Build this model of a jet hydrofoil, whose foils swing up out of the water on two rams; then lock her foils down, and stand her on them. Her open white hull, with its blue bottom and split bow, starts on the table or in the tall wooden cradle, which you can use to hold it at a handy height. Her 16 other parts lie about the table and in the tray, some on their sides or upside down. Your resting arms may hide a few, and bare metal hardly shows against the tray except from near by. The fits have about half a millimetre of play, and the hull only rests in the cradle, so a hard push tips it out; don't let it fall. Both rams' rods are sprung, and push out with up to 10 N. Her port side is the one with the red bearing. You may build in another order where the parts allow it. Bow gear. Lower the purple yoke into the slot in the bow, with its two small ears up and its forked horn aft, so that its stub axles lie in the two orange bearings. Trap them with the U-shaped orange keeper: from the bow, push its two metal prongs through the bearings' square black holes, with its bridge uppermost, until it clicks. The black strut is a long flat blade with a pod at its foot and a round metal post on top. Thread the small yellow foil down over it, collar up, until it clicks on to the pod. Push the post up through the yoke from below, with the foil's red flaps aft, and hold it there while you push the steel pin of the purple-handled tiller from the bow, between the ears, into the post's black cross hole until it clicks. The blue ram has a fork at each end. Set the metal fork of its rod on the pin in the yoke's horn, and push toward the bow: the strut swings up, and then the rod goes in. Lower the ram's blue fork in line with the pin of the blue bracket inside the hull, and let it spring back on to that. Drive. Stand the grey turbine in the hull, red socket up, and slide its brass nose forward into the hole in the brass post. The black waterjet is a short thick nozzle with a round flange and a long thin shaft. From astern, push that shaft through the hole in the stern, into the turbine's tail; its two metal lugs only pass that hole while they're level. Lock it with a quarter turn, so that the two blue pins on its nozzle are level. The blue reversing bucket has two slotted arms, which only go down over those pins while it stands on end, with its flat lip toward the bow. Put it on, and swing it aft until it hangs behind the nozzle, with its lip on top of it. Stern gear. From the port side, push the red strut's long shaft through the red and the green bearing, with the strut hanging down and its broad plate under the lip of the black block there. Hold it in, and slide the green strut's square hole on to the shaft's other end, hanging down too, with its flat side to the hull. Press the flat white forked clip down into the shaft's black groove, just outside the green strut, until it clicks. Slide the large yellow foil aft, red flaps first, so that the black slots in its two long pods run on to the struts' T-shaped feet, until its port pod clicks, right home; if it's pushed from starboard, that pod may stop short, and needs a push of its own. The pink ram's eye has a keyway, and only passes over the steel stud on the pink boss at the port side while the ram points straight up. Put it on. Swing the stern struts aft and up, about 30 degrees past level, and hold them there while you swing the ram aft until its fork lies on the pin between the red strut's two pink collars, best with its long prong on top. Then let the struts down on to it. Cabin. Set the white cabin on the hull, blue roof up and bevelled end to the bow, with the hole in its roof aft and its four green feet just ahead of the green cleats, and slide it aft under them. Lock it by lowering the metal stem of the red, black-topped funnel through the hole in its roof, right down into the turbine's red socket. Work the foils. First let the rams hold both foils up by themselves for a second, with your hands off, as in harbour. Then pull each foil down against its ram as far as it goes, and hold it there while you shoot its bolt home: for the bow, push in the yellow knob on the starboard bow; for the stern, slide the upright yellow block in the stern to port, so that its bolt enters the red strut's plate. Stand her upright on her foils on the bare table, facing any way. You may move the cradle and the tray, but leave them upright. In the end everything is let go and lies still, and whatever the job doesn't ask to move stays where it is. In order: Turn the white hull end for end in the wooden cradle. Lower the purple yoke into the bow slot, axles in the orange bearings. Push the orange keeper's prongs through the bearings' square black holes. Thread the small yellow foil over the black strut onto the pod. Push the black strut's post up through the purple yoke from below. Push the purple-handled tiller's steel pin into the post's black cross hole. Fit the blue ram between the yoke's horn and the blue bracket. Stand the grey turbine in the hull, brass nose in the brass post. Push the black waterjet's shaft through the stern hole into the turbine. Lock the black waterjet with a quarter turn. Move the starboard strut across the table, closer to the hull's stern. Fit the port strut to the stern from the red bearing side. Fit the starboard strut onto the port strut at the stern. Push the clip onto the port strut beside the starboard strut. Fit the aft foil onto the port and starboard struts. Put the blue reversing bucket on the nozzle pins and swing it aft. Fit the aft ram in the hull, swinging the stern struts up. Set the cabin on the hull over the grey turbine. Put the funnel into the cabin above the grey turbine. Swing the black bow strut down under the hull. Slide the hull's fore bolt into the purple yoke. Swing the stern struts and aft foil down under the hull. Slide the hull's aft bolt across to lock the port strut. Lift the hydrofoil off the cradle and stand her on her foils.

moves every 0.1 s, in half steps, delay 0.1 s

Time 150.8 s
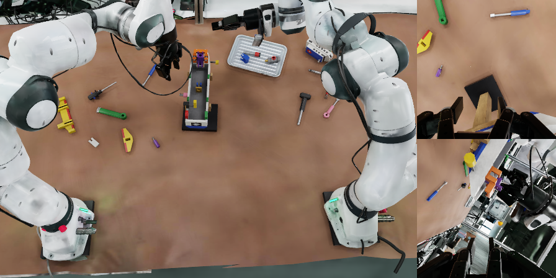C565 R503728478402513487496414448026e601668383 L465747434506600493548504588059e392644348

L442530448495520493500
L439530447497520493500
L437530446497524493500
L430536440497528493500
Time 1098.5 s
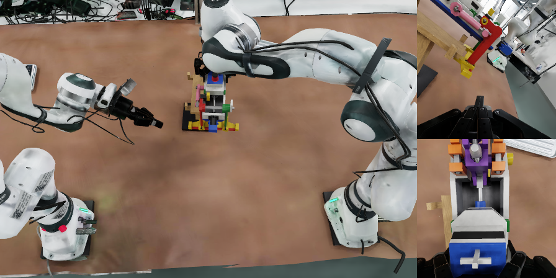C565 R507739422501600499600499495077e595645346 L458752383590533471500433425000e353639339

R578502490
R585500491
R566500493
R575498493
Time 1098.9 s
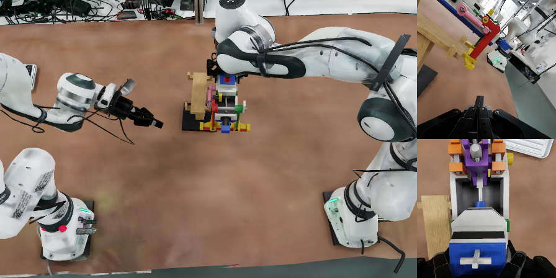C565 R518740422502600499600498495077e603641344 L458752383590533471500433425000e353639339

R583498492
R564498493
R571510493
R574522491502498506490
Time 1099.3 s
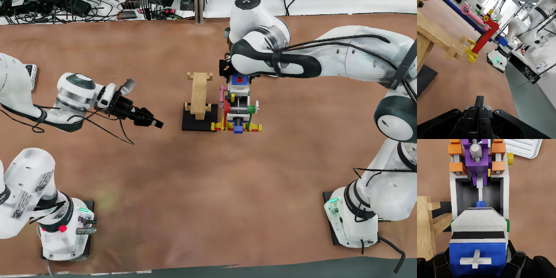C565 R528740421502600499600498495077e610638342 L458752383590533471500433425000e353639339

R571546493502498506490
R568566492
R553584491502498506490
R538592493
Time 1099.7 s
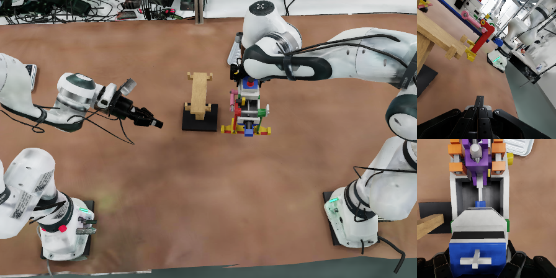C565 R538747421501600499600499495077e614637341 L458752383590533471500433425000e353639339

R523566493
R512568497
R504570505
R499560509
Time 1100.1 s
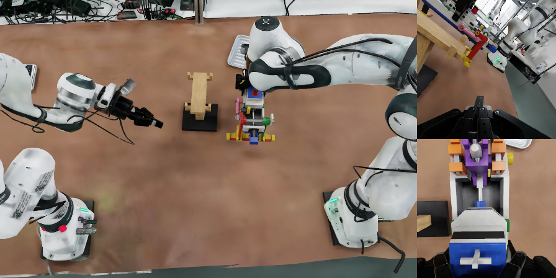C565 R542757419501600499600499496077e614637342 L458752383590533471500433425000e353639339

R499564507
R496562506
R496556506
R495550504
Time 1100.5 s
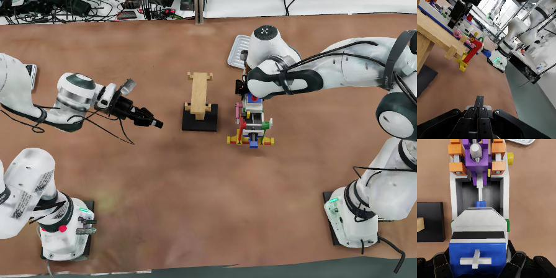C565 R543766419502600500600498496077e610638343 L458752383590533471500433425000e353639339

R495542504
R495536504
R495528504
R497526503
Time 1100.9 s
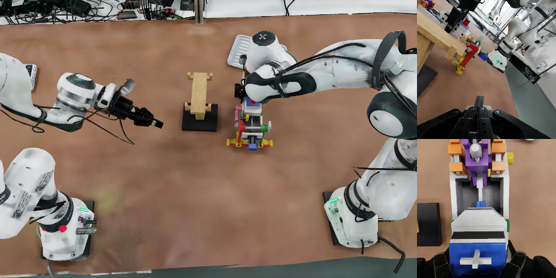C565 R542771420502600500600498496077e607640345 L458752383590533471500433425000e353639339

R497524503
R499526503
R499526503
R499522503
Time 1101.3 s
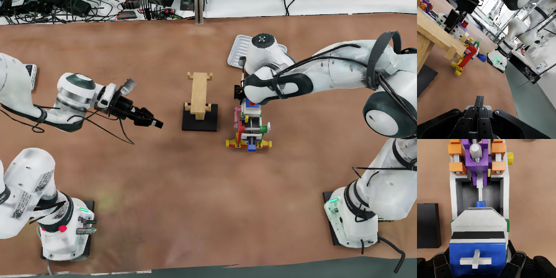C565 R542774420502600500600498496077e606641346 L458752383590533471500433425000e353639339

R499516503
R499512503
R499508503
R499506503
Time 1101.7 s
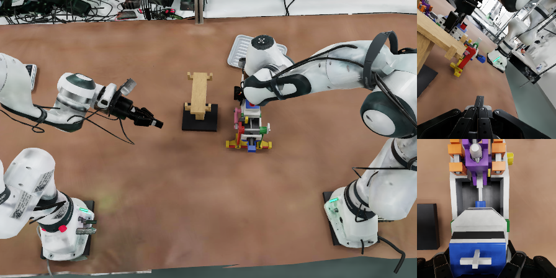C565 R542775420502600500600498496077e605641346 L458752383590533471500433425000e353639339

R499506503
R499506503
R501506502
R502506499
R501504497
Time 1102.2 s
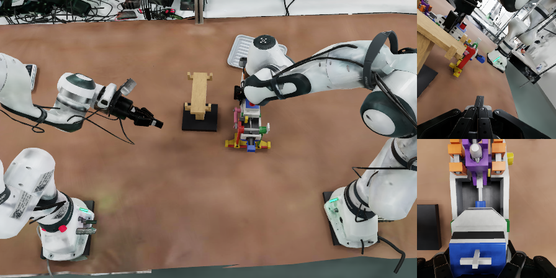C565 R542776420499600500600501496077e605641346 L458752383590533471500433425000e353639339

hold
hold
hold
hold
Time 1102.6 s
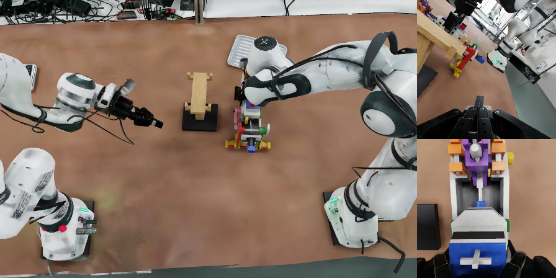C565 R542776420499600500600501496077e605641346 L458752383590533471500433425000e353639339

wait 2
R501502502
R501506502
R501510502
R501514502
R503516501
R503518501
R502518499
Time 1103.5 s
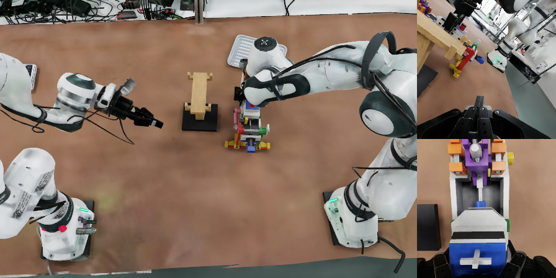C565 R542777420499600500600501496077e604641347 L458752383590533471500433425000e353639339

R500518500
R500518500
R501520502
R501522502
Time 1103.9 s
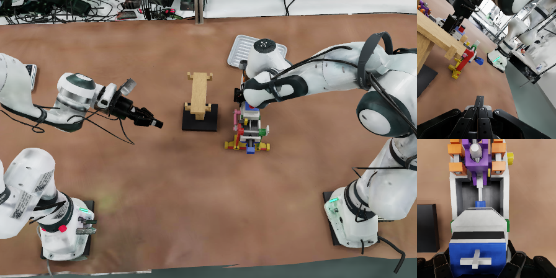C565 R542779420499600500600501496077e603642347 L458752383590533471500433425000e353639339

R503522501
R503520501
R503520501
R503520501
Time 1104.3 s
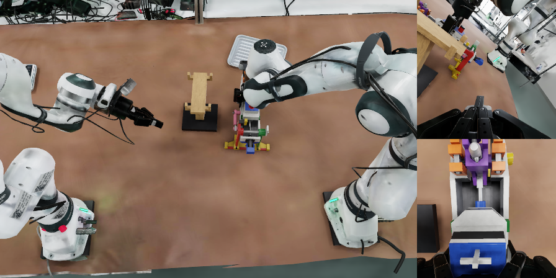C565 R542780420498600500600502496077e603642347 L458752383590533471500433425000e353639339

R503520501
R503520501
R504520500
R504520498
R504520498
R502508499499500498514
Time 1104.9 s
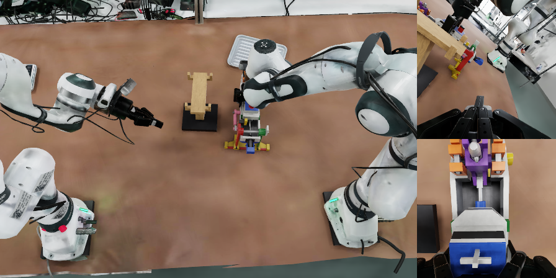C565 R542780420498600500600502496077e603642348 L458752383590533471500433425000e353639339

R499496498500500500510
R499496498500500500510
R499496498500500500508
R504498494
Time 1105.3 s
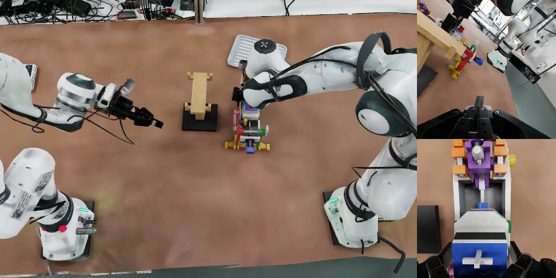C565 R541779421497600501600503496087e603642348 L458752383590533471500433425000e353639339

R506500493
R508468493
R508434493
R511404489496500495500
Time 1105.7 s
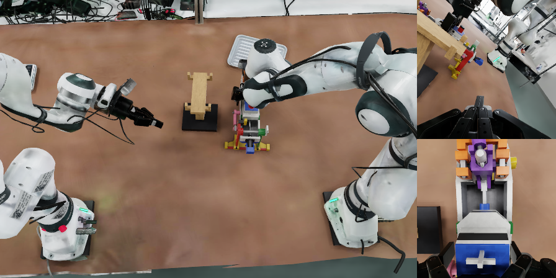C565 R540779421496600501600504496087e603642347 L458752383590533471500433425000e353639339

R514380488497500493500
R518368486499500492500
R526370483498504490500
R537382470498504490500
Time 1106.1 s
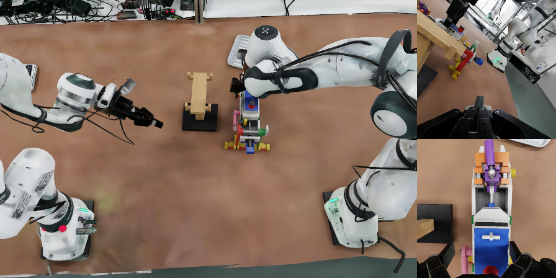C565 R538764422495600501600505498087e610639344 L458752383590533471500433425000e353639339

R546392460497504488500
R556406442497504488500
R563416427500506489500
R567424415500506489500
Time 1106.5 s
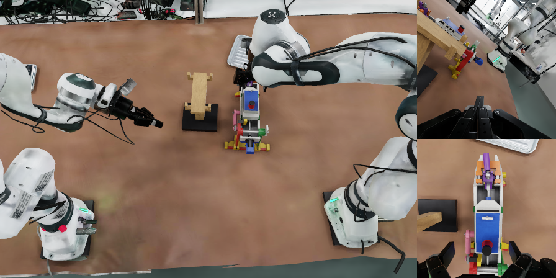C565 R540748418496600500600504498087e620635339 L458752383590533471500433425000e353639339

R572430406501504491500
R573438408499504492500
R571444415501504491500
R559464439501506491500
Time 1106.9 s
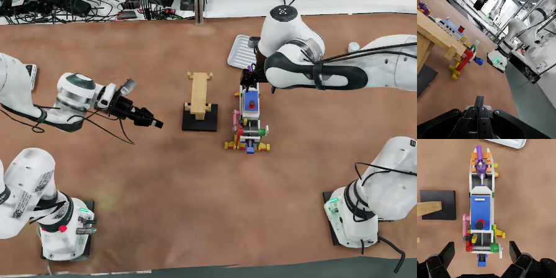C565 R545737408497600499600503498087e631633332 L458752383590533471500433425000e353639339

R548482459501506491500
R539498473501506491500
R534506482500506489500
R531508485502506488500
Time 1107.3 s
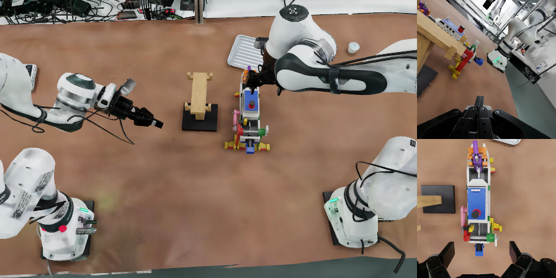C565 R548732404495600499600505498087e638633328 L458752383590533471500433425000e353639339

R530506488502504488500
R530506488502504488500
R530504488503504490500
R530504488501506491500
R529504486501506491500
R527504487501506491500
R527504487501506491500
R527504487501506491500
R527504487501506491500
R527504487501506491500
R525502488501504491500
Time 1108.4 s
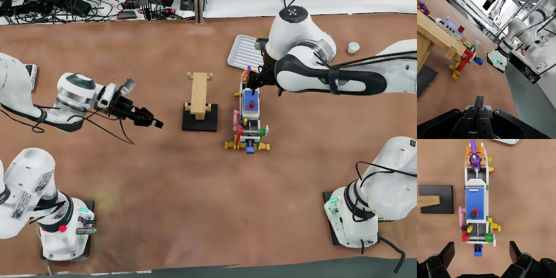C565 R549733403497600499600503497087e638633328 L458752383590533471500433425000e353639339

R519500488500502494500
R511496491
R507496495
R506498498
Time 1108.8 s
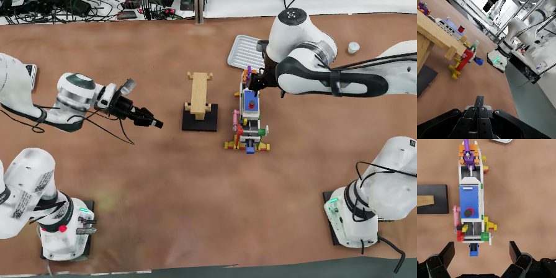C565 R551734402500600499600500496087e639633328 L458752383590533471500433425000e353639339

R506498498
R506498498
R506498498
R504498498
R504498498
R504498498
R504498498
R504498500 L500500500500500500540
L500500500500500500540
L500500500500500500540
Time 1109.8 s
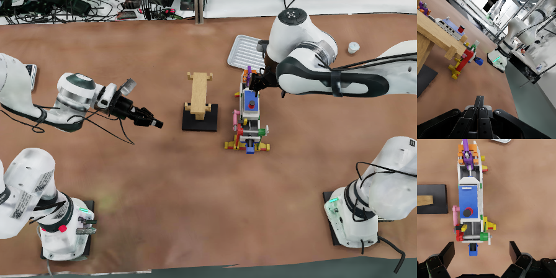C565 R552733402500600499600499496087e639633328 L458752383590533471500433425007e353639339

L500500500500500500540
L500500500500500500540
L500500500500500500540
L500500500500500500538
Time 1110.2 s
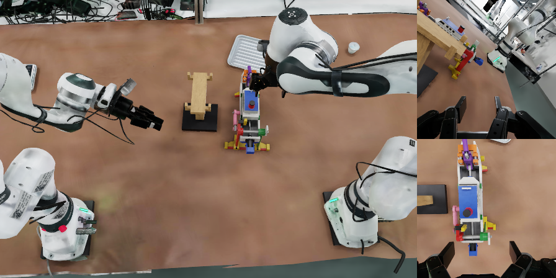C565 R552733402500600499600499496087e640633328 L458752383590533471500433425055e353639339

L500500500500500500526
L500500500500500500514
hold
hold
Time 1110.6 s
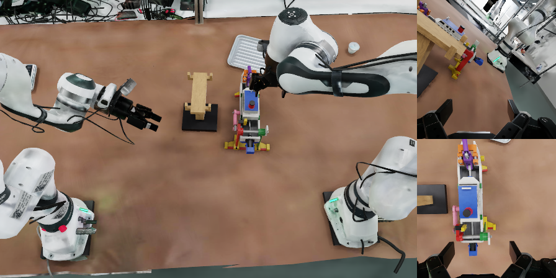C565 R552733402501600499600499496087e640633328 L458752383590533471500433425087e353639339

hold
hold
hold
hold
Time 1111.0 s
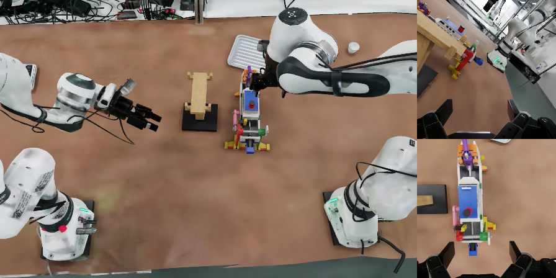C565 R552733402500600499600499496087e640633328 L458752383590533471500433425087e353639339

hold
hold
hold
hold
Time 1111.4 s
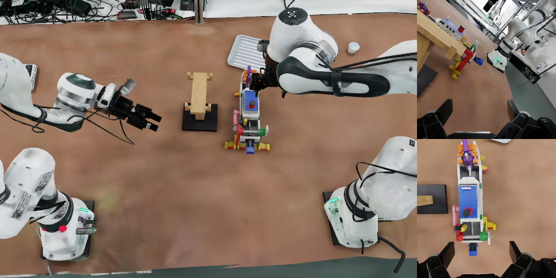C565 R552733402500600499600499496087e640633328 L458752383590533471500433425087e353639339

hold
hold
hold
hold
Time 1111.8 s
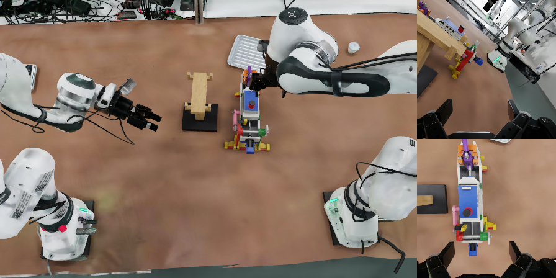C565 R552733402500600499600499496087e640633328 L458752383590533471500433425087e353639339

done
